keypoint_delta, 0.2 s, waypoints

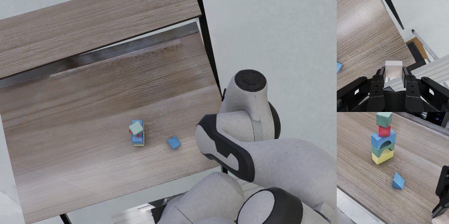R 161 1302 173, -5 95 -31, 97 -3 -25, 29. Camera 1364, 0 98 20, 100 0 0

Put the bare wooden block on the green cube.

R457421501518498496462501508
